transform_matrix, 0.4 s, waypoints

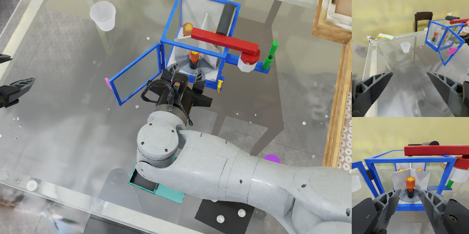R 496 45 104, 94 1 -34, 0 -100 -3, 42. L 355 404 154, 75 -32 -58, -40 -92 -1, 79. Camera 123 -42 834, 32 10 -94, 30 -95 0
right matrix: 0.340 -0.001 0.940 0.496 -0.030 -1.000 0.010 0.045 0.940 -0.031 -0.340 0.104; gripper: 0.042
left matrix: 0.527 -0.400 0.750 0.355 -0.238 -0.916 -0.322 0.404 0.816 -0.008 -0.578 0.154; gripper: 0.079

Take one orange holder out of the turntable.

right matrix: 0.339 -0.018 0.941 0.498 -0.010 -1.000 -0.015 0.044 0.941 -0.005 -0.339 0.102
